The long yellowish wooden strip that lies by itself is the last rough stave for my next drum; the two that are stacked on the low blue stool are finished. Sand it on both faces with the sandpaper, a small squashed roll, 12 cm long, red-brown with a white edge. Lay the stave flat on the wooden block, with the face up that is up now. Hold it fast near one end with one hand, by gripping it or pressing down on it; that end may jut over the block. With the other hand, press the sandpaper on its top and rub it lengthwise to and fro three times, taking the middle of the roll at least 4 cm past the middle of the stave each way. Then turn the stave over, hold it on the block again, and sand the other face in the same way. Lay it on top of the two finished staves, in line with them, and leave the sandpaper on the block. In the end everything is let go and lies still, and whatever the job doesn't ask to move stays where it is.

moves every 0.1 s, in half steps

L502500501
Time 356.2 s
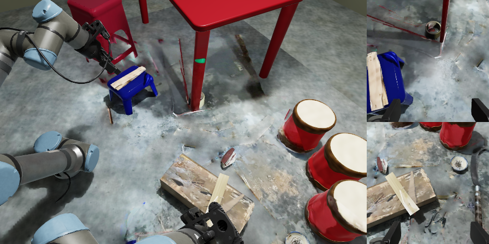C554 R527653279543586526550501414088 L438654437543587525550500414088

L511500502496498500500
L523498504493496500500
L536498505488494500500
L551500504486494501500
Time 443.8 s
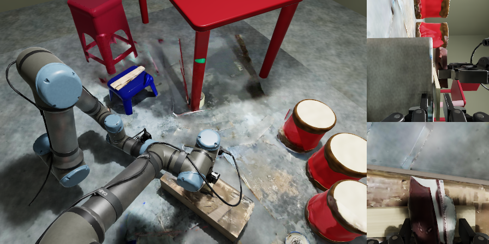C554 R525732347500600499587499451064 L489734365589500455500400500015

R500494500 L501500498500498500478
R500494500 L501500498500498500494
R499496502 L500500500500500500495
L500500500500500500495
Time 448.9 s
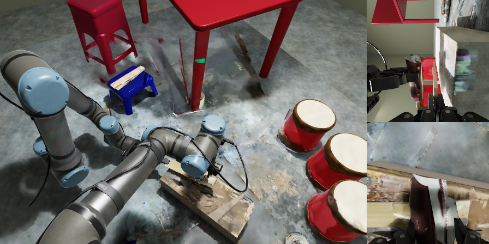C554 R525721349497600494590500457051 L490729365589500455500600500005

R500514500 L499514502
R499516497 L500516500
R499514497 L500514500
R499514497 L500514500
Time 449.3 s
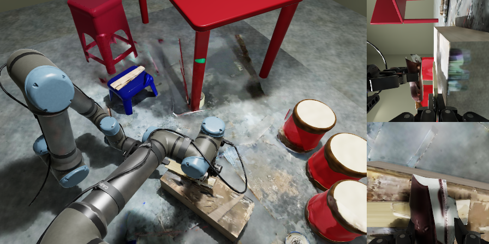C554 R525724349497600494590500457051 L490731365589500455500600500005

R500512500 L500514500
R500512500 L500512500
R500510500 L500510500494500499495
R498510499 L498506499490500497495
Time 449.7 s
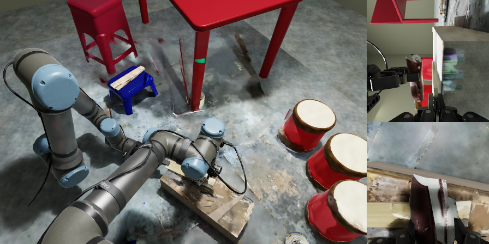C554 R525725349497600494590500457051 L490733365589499455501600499005

R498510499 L498506499489498496495
R498510499 L500504500490498497495
R500508500 L500504500492500498495
R500508500 L500502500492500498495
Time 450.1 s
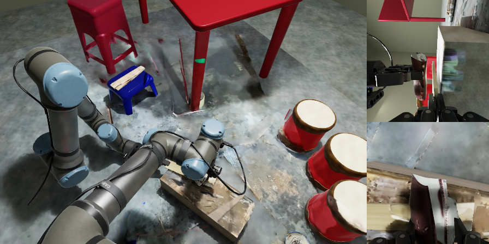C554 R525727349497600494590500457051 L490733365589494456503600493005

R500506500 L498504499
R498506499 L499504502494498499495
R498506499 L500504500495500497495
R498508499 L500502500492500498495
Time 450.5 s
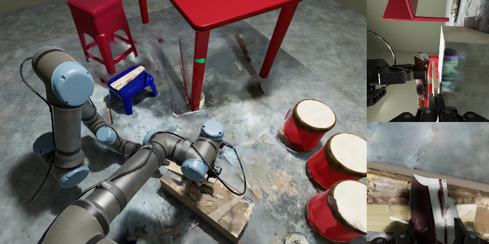C554 R525728349497600494590500457051 L490733365589491456505599489005

R500506500 L498502499492500498495
R498506499 L498502499492500498495
R498506499 L498504499493500496495
R498508499 L500504500492500498495
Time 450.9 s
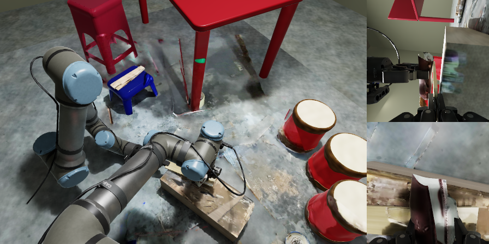C554 R525728349497600494590500457051 L490734365589487457507599485005

R500508500 L500502500492500498495
R500506500
R499504497
hold
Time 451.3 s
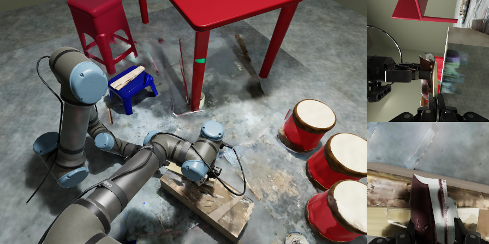C554 R525729349497600494590500457051 L490733365589485457508598482006

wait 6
R488500505
R477502507
R468502511500502500490 L500504500
R467502513
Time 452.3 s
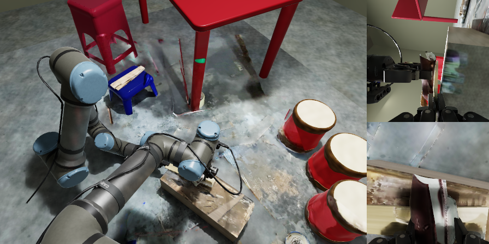C554 R522730350497600493590500457051 L490734365589485457508598482006

R467500513500504500490 L500504500
R472500512
R474500513
R473502514
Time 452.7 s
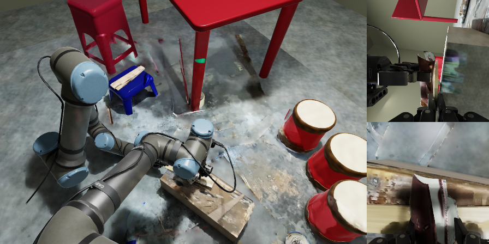C554 R517730352497600493590500456051 L490734365589485457508598482006

R469502517
R469502517
R469502517
R472502516
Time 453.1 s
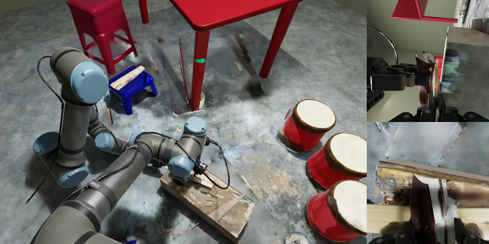C554 R512730354497600493590500456051 L490734365589485457508598482006

R472500516
R470500515
R468502516
R469502517
